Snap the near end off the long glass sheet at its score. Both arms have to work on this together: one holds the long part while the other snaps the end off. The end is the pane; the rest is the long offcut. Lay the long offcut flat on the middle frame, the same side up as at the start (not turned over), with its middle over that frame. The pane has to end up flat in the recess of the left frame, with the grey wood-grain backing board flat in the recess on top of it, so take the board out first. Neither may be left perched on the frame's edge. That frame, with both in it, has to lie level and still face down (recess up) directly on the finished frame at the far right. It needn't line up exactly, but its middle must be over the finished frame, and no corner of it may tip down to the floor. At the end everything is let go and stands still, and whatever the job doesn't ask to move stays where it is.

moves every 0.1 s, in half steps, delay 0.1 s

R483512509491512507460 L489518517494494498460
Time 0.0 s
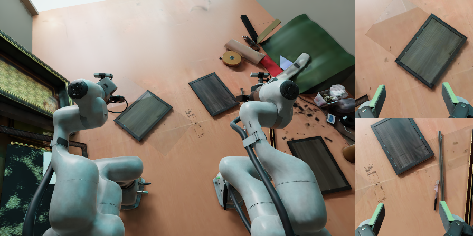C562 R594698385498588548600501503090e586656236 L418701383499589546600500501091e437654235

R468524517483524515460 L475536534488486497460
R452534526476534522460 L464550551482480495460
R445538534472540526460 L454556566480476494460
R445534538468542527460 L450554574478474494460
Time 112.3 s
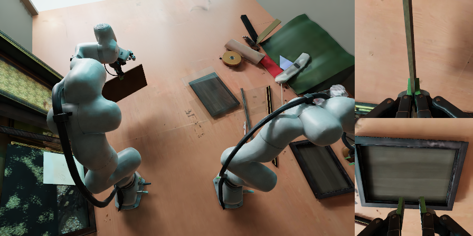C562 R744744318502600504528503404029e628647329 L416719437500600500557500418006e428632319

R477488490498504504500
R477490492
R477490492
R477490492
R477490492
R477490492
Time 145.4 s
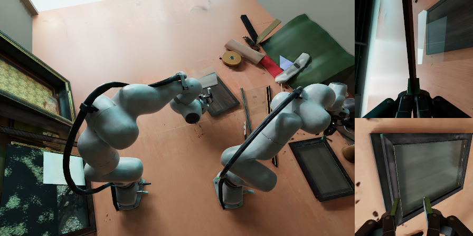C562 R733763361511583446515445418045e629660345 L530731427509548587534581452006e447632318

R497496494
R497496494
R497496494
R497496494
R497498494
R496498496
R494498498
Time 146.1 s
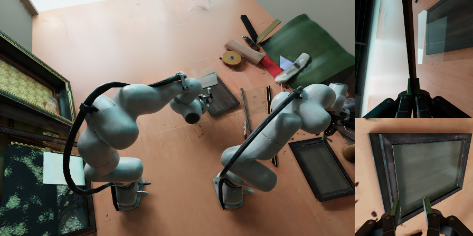C562 R733763361511583446516445418045e629659345 L529731427509548587534581452006e447632317

R494498498
R494498498
R494498498
R494498498
R494498499
R494498499
R496498500
hold
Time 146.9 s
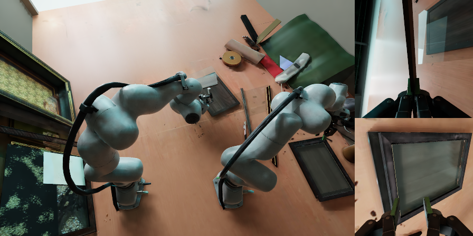C562 R733763360510583446516445418045e628659345 L529730427509548587534581452006e447632317

hold
hold
hold
hold
hold
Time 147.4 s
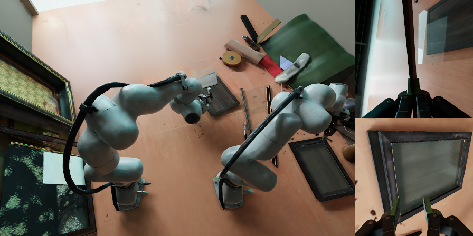C562 R732762360510583446516445418045e628659345 L529730427509548587534581452006e447632317

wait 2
R497504508502498500500e498500500
R478510526505498506500e496498504
R449518554511498515500e491498507
R414524587518496526500e485498511
R376528616521494536500e479496514
R338526641526492546500e475496516
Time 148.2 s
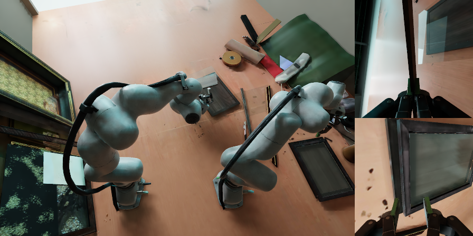C562 R724765369504588452522452415045e626658346 L529730427509548587534581452006e447632317

R304520660530490555500e470496518
R275508676533486563500e466496519
R250494684536482569500e464496521
R325488626526486550500e477498514
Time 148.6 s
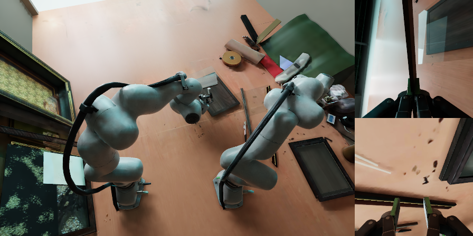C562 R693769395481592467537476410045e621657349 L529730427509548587534581452006e447632317

R315474627528482552500e477500514
R286458635535478561500e477500514
R238436657542474574500e470500518
R308446612530480553500e479502514
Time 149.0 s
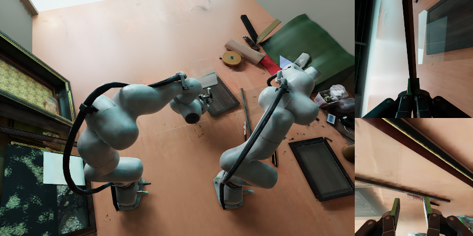C562 R659766417455587481549507413045e615656351 L529730427509548587534581452006e447632317

R302430608530478553500e477504516
R287412603535476561500e477504516
R260388606540472570500e473504516
R259374596542472570500e469504515
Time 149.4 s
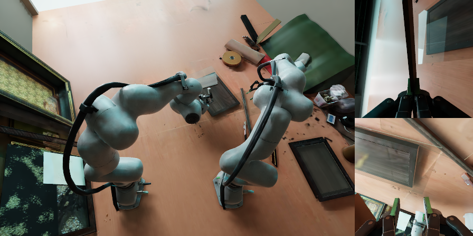C562 R623755436431572490552539424045e610655353 L529730427509548587534581452006e447632317

R279370580539472563500e471504516
R310376560535476557500e475504514
R350390542530480549500e481506510
R393412527523484538500e489506509
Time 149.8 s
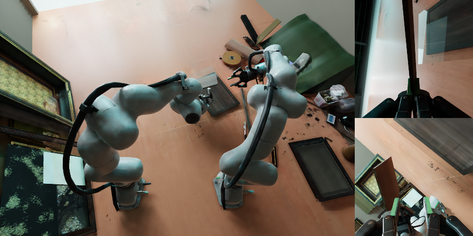C562 R587735449412547493542570443045e604655355 L529730427509548587534581452006e447632317

R437440515514488525500e497508510
R473468508507494515500e503510508
R496486504501496508500
R504494502
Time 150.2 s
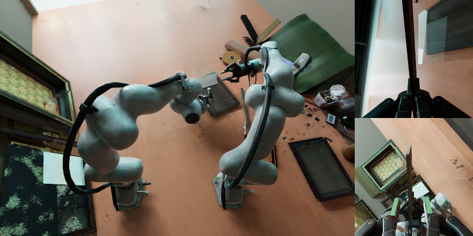C562 R575726451407536492535580452045e602654355 L529730427509548587534581452006e447632317

R506496501
R508498503
R508498503
R508498503
R508498503
R508498503
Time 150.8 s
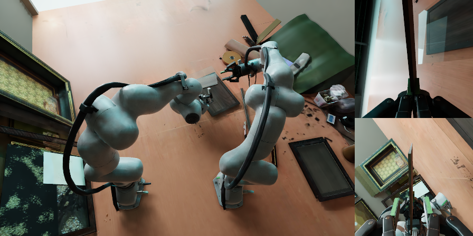C562 R575726451407535492535581453045e602654355 L529730427509548587534581452006e447632317

R508498503
R508502505
R503504506
R501504506
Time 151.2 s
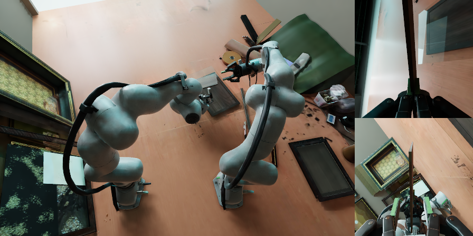C562 R576725451407535491535581453045e602654355 L529730427509548587534581452006e447632317

R499504506
R500502504
R500502504
R500502504
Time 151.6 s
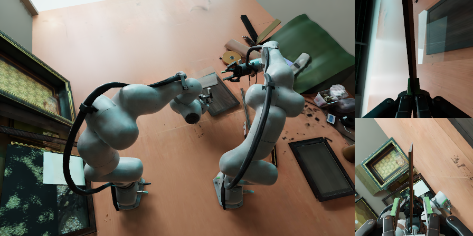C562 R576725451407534491535581453045e603655355 L529730427509548587534581452006e447632317

R500502504
hold
hold
hold
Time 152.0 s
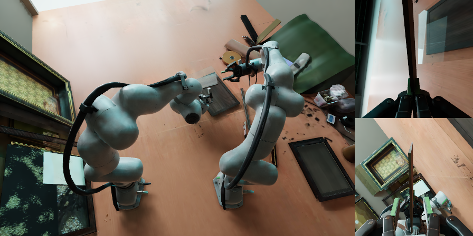C562 R576726452407534491534581452045e603655356 L529730427509548587534581452006e447632317

hold
hold
hold
hold
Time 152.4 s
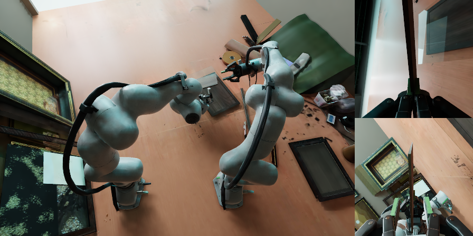C562 R576726452406534490534581452045e603656356 L529730427509548587534581452006e447632317

hold
R477500490498502496500
R459502483499504492500
R455504480499506492500
R452508478501508490500
R454510480501508490500
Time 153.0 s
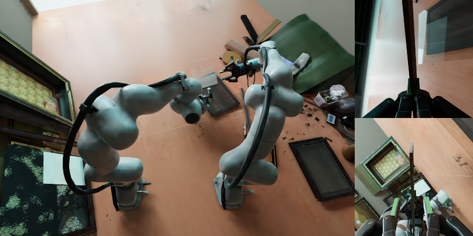C562 R572726451407534489535580451045e602655355 L529730427509548587534581452006e447632317

R459512481501508490500
R469510483501508492500
R473512486503508492500
R477512488502508494500
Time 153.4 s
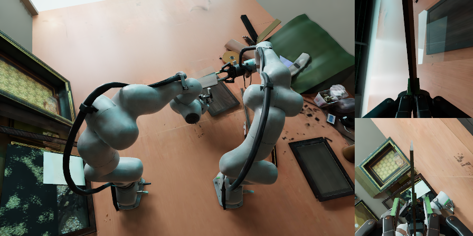C562 R567726450407536490536579450045e599652353 L529730427509548587534581452006e447632317

R477512490502506494500
R475512492502506494500
R474512494504506494500
R476512494504506494500
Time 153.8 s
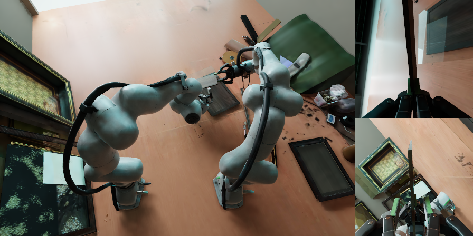C562 R565728449407536490536578450045e598651353 L529730427509548587534581452006e447632317

R483508493504506494500
R489506493504506494500
R493504493504506494460
R493504493504506496460
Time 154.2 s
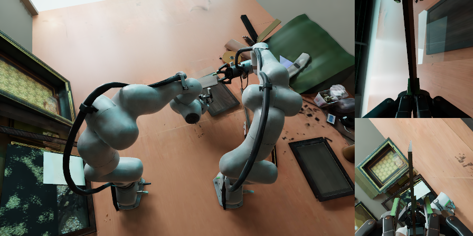C562 R563728449407536490536578450042e597651353 L529730427509548587534581452006e447632317

R493504493504506496460
R493506493504506496470
R495506494504506494480
R495504494504506494490
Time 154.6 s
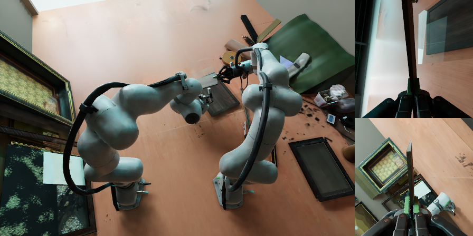C562 R563728449407536490536578449008e597651353 L529730427509548587534581452006e447632317

R494504496504506494493
R494504496504506494493
R494504496504506494493
R494504496504506494493
R494504496504506494493
R495504494504506496493
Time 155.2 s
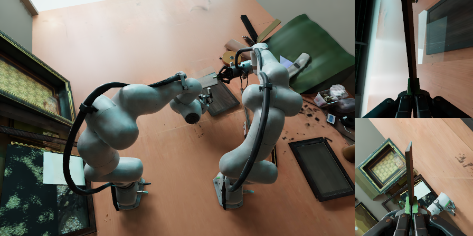C562 R563728449407537491536578449006e597650352 L529730427509548587534581452006e447632317

R495502494
R495502494
R495502494
R495502494
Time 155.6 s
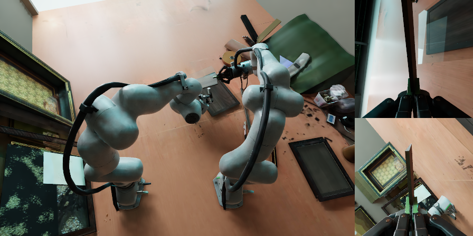C562 R563729449408539494536578449006e596649351 L529730427509548587534581452006e447632317

R495502494
R495502494
R495502494
R495502494
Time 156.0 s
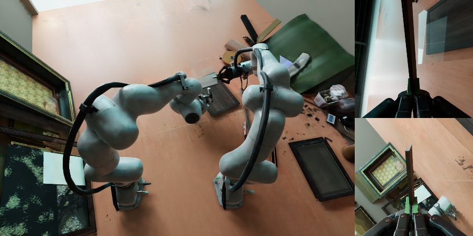C562 R563729449408538494536578449006e596649350 L529731427509548587534581452006e447632317

R495502494
R495500494
R495500494
R496498496 L504498502500500500539
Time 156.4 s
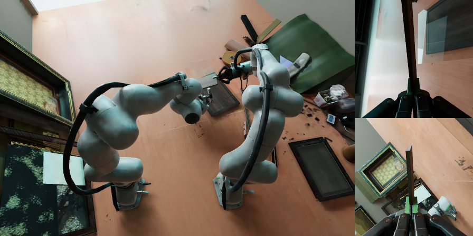C562 R563729449408538494536579450006e596649350 L529731427509548587534581452006e447632317

R496498496 L504498502500500500539
R496498496 L504498502500500500537
R502496500 L502502500500500500527
R510494503 L500504498500500500517
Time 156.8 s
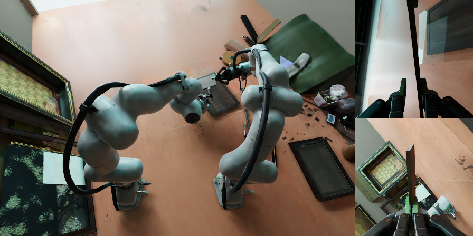C562 R561730448408538493536579450006e596648350 L530730428510548587534581452032e447632317

R512492505 L498506498498500500508
R512492505 L498506498
R510494505 L498506498
R508494503 L498506498
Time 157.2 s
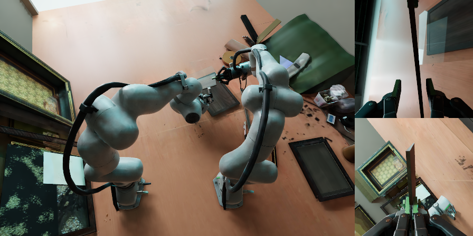C562 R561729448408538493536579450006e596648350 L530730427510548587534581452045e447632316

R508496503 L498506498
R508496503 L498506498
R508496503 L498506498
R508496503 L498506498
R508496503 L493474461
R508496503 L488444425
R506496502 L483412394
R504496502 L472386373508498503500
R502496502 L466406399512496505500
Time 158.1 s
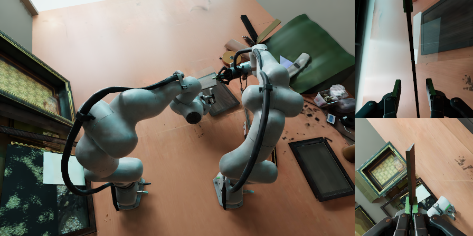C562 R562729448408538494536579450006e596648350 L532723417512553584535577446045e447630305

L461436435514496505500
L461470467510496505500
L465496487504496504500
L472506496
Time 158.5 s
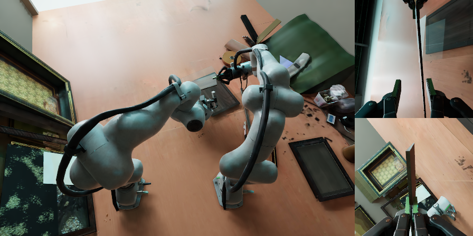C562 R562729448408538494536579450006e596648350 L531714409511548587534580451045e447629289

L478508498
L482504498
L484504499
L484502497
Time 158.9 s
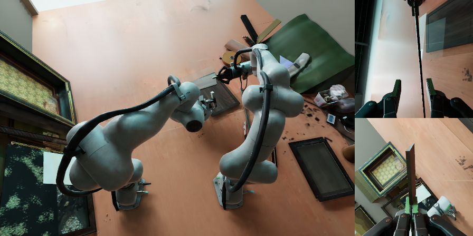C562 R562728448408538494536579450006e596648350 L530715409510549587534580451045e447629288

L484502497
L484502497
L484502497
L484502497
L486502497
L490498497
L494498498
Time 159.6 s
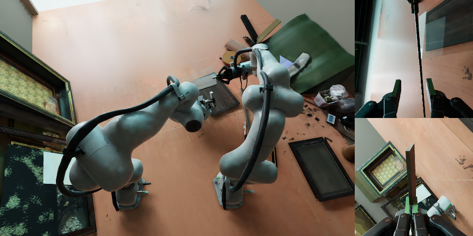C562 R562728448408538494536579450006e596648350 L528716409509549587534580451045e447629288

L496496498
hold
hold
hold
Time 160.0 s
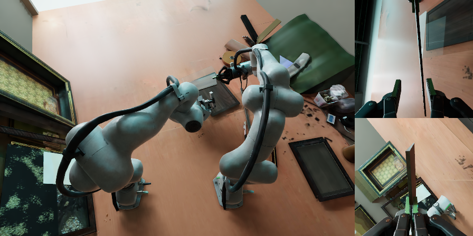C562 R562729448408538493536579450006e596648350 L528715409509549587534581451045e447629287

R512500503e504502500
R545500510502506500493e514504501
R597502518506514501493e532510503
R658502525510522501493e554516503
R721502523514530501493e574522500
R776504511518536502493e595530496
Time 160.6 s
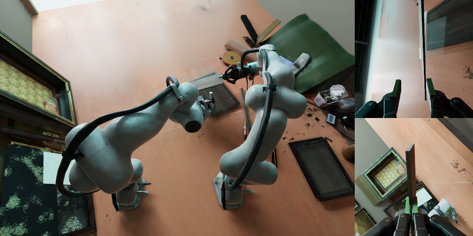C562 R577729451408539501533579448006e601650350 L528715409509548587534581452045e447629287

R706504505516526501493e570524498
R732506489518530500493e581530491
R763508470520534498493e592534482
R701504477518526498493e569528486
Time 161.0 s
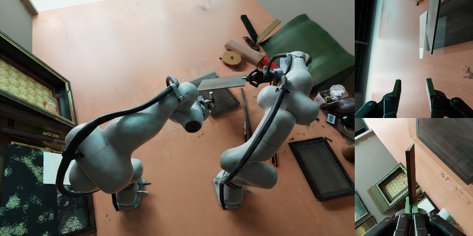C562 R616730449410539520524582448006e614653348 L527715409509548587534581452045e447629286

R754504441520534496493e589534471
R795506400523540494493e604540455
R725504423518532496493e579534464
R759504377523538494493e595540446
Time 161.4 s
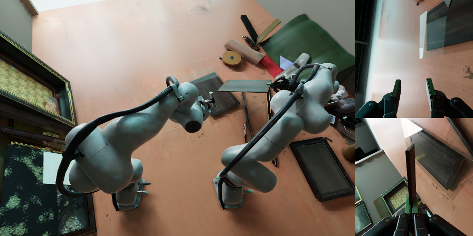C562 R657731437417540539517585450006e628657342 L527715409509548587534581452045e447629286

R779506333523542490493e601546426
R709504373519532490493e575538444
R728504320519536488493e583544421
R731508277519540484493e583548401
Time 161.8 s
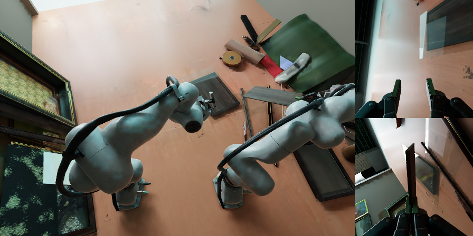C562 R696733411429540558511587453006e642662331 L528715409509548587534581452045e447629286

R671506332515530485493e560538427
R675508284517534483493e562544405
R666510247516536481493e558548388
R622508314511528483493e543540417
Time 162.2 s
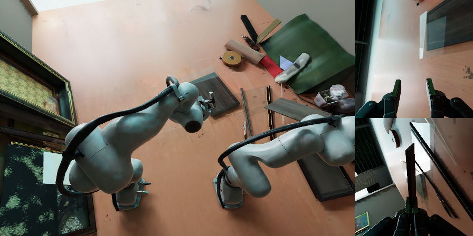C562 R724735376444541572508589455006e652667316 L528715409509548587534581452045e447629286

R615508277511530483493e539542399
R599508257510530481493e531546390
R587512228508532479493e526548378
R561506302507524483493e518538409
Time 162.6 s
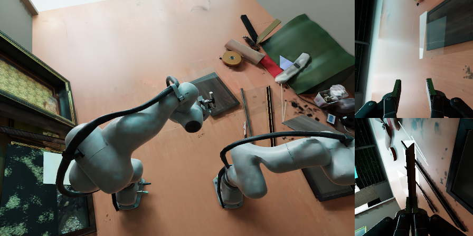C562 R741737337460543581506589456006e658672300 L528715409509548587534581452045e447629286

R544504311507522483493e510538410
R532506330505520482493e505536420
R524508337503518482493e502536426
R518504359503516484493e500532434
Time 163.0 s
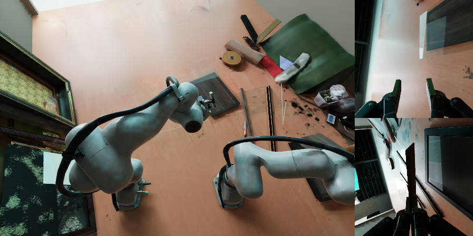C562 R746739303474544586505590456006e659677284 L528715409509548587534581452045e447629286

R514500403503510486493e500526452
R516498455503504490493e502518476
R517496491503500490493
R519494512503500492493
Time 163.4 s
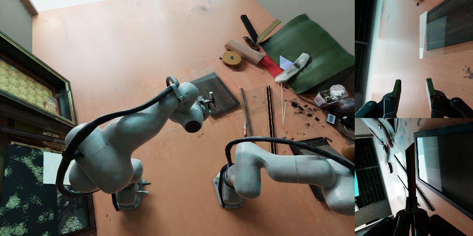C562 R745740286481544588505590456006e658679276 L528715409509548587534581452045e447629286

R519494514503500492493
R517492511503500492493
R515492509503502492493
R515492507503502492493
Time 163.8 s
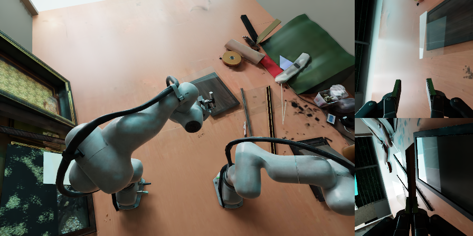C562 R746741286480545587506589456006e658680276 L528715409509548587534581452045e447629286

R515492507505502492493
R515492507503502492493
R515504511502502494493
R515514515502502496493
R514524519502502498493
R516528519
R517524517502504498493
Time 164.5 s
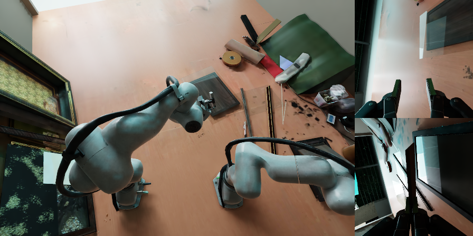C562 R745743287479544587505590456006e659681276 L528715409509548587534581452045e447629286

R521518516500504496493
R523512514501506494493
R525510512501506492493
R527510512501506492493
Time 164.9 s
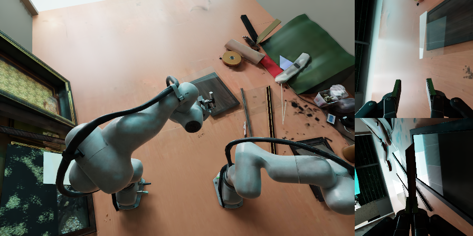C562 R745747289477543587503590456006e660683277 L528715409509548587534581452045e447629286

R529514512501506492493
R531516513501506490493
R531512511501506490493
R529508508501506490493
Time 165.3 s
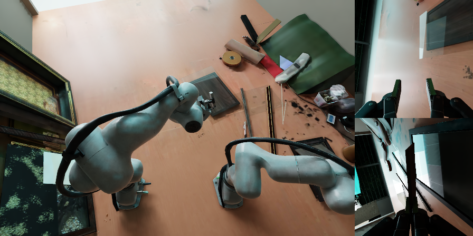C562 R745748289477543587502590457006e660684277 L528715409509549587534581451045e447629286

R529502508499506490493
R528502506499506490493
R528502506499506490493
R528502506499506490493
R528502506499506490493
R528502506499506490493
R522502506499504492493
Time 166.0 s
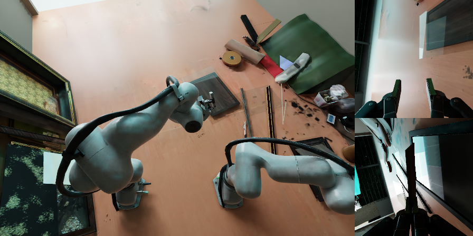C562 R746749290478543588503590457006e660684277 L528715409509549587534581451045e447629287

R514500503499502494493
R506500501
hold
R502500496
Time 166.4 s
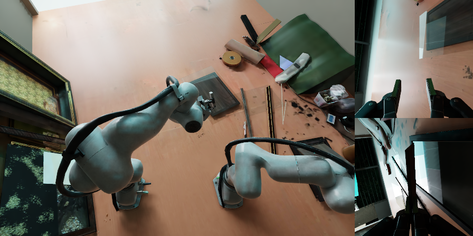C562 R748749291480544588505590457006e660685278 L528715409509549587534581451045e447629287

R502500496
R504500498
R506502499
R510502501
R512502503
R507504507500502498493
R503506510
R497508512500502496493
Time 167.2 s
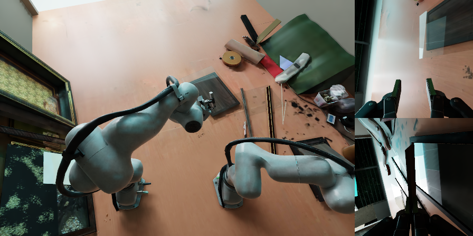C562 R749749292481544588506590456006e661685278 L528715409509549587534581451045e447629287

R495508514
R493508509
R494504505
R494500501
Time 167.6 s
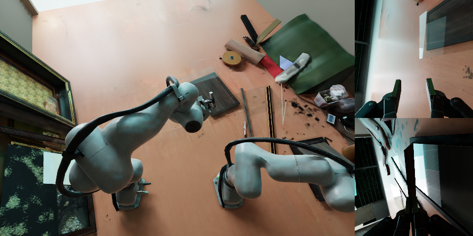C562 R749750293481544588507590457006e661685279 L528715409509549587534581451045e447629287

R494496499
R494496499
R494496499
R494496499
R494496499
R494496499
R496496500
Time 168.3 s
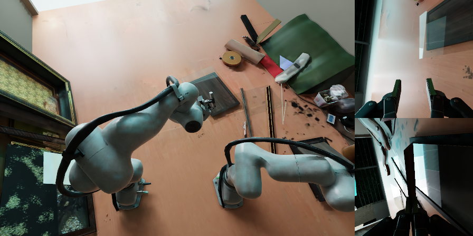C562 R749750293481544588507590457006e661684279 L528715409509549587534581451045e447629287

R496498500
hold
hold
hold
